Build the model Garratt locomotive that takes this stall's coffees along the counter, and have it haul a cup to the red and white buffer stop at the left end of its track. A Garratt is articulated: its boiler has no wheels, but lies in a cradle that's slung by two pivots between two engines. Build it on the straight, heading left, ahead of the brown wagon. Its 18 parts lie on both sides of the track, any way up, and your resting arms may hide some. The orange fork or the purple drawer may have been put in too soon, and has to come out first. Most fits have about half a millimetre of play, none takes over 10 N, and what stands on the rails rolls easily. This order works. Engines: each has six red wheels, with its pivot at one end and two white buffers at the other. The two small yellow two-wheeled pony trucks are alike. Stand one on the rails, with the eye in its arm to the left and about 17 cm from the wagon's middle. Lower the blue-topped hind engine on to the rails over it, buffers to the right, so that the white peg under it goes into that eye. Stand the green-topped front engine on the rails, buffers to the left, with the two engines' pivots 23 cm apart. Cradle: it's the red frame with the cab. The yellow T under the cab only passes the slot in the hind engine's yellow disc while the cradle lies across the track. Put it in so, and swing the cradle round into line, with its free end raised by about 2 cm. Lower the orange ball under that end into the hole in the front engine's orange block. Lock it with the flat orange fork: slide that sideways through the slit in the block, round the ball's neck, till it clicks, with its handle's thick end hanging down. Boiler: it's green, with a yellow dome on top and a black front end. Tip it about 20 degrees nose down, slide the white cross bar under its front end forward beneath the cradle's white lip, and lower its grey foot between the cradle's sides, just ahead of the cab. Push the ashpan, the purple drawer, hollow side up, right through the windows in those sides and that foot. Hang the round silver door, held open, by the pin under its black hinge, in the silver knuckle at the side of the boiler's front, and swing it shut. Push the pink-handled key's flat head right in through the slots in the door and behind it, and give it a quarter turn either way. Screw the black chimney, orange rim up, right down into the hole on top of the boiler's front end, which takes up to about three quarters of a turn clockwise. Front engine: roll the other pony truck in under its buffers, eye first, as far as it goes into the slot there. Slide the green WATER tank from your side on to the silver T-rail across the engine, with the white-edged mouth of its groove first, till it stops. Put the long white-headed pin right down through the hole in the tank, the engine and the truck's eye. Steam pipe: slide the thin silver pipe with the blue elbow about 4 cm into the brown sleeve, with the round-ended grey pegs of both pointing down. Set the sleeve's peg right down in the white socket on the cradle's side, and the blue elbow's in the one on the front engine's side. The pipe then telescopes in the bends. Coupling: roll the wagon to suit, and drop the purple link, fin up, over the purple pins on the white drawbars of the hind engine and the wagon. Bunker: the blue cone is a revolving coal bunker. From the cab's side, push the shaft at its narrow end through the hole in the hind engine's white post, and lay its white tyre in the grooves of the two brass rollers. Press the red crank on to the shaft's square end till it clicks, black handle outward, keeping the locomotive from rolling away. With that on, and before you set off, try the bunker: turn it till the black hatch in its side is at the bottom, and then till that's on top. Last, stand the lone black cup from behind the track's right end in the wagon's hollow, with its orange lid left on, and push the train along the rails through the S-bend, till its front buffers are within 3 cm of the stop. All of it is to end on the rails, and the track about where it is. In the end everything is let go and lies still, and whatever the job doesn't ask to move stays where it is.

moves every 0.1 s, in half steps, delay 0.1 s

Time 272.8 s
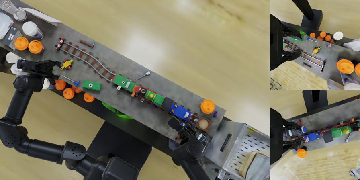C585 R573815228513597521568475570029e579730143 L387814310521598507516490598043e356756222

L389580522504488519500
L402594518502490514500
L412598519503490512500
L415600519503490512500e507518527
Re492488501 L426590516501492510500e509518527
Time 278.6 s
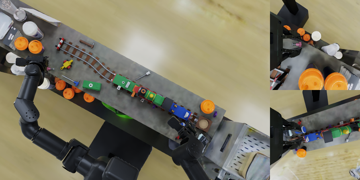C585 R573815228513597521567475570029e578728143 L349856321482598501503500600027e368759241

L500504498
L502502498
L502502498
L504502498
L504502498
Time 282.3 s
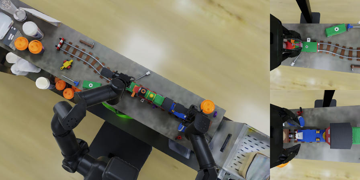C585 R583844240499600499547501588081e579744164 L485833289499600500545500589027e425726249

L556502488500504498490
L528502497
L510500499
hold
hold
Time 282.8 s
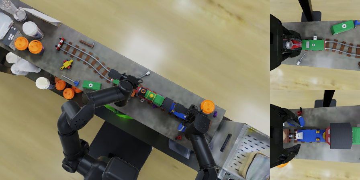C585 R583844240499600499547501588081e579745164 L494834287500600500547500588027e433727249

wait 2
R500514502
R502524502
R500528500502500498500
R500516500
R498512498
R502512500
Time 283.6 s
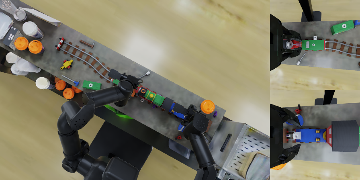C585 R583848240500600500547500588081e580747165 L494834287500600500547500589027e433727249

R502514498
R502514500
R500514500
R500514500
R500508500500500500460
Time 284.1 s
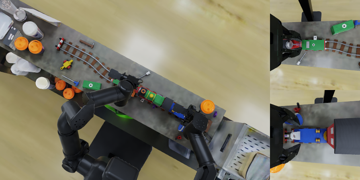C585 R583851240500600500547500588081e580748165 L494834287500600500547500588027e433727249

R500502500500500500460
R502500502500500500460
R500500502500500500460
R500500500500500500460
R500500500500500500460
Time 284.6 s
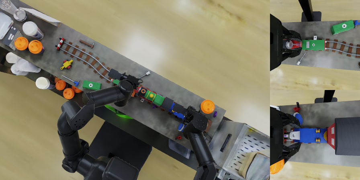C585 R583852240500600500547501588064e580748165 L494834287500600500547500588027e433727249

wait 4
L502500502
L502500504498502500490
L500500504
hold
hold
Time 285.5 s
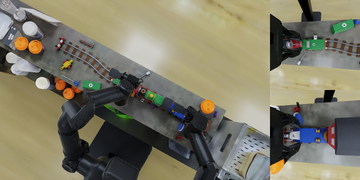C585 R583852240500600500547501588064e580748165 L494834288500600499548501588027e433728249

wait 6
L504498496
L509498495
L511500493
L511500493
L511500495
L508498499
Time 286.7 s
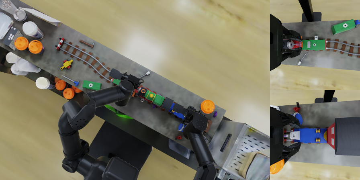C585 R583852240500600500547501588064e580748165 L496834287500600499547501588027e434728249

L504496500
L502494500
L502494498
L504496500
L504498498e497508506
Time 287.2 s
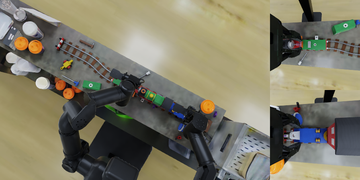C585 R583852240500600500547501588064e580748165 L496833287500600499547501588027e434728249

L504500498e497508508
L503504494
L503506494
L502506496
L502502496
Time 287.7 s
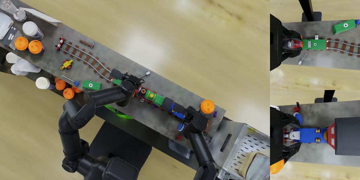C585 R583852240500600500547501588064e580748165 L496834287500600499547501588027e434729250

L502498498
L502496498
L502494498
L504496498
L506496497
L506498497
L506498497
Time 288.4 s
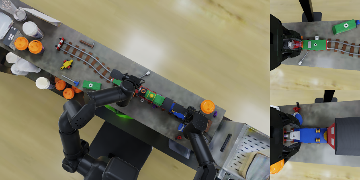C585 R583852240500600500547501588064e580748165 L497833286500600499547501588027e434729250

L506498499
L506498499e499506506
L506498499e499506506
L504500496
hold
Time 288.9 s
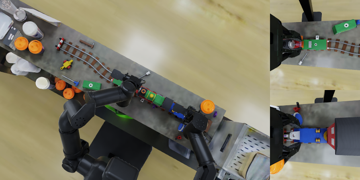C585 R583852240500600500547501588064e580748165 L497833286500600499547501588027e434730250

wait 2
L506498497502500500490
L511498495
L509498495
L509500495502500502490
L509498495
